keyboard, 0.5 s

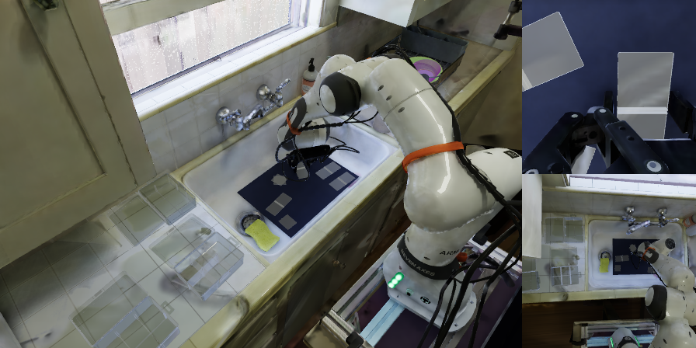R 175 1026 1006, 2 100 0, -96 2 -27, 56. Camera 868, 0 73 69, 100 0 0

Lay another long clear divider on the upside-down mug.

> d1 r5 s4
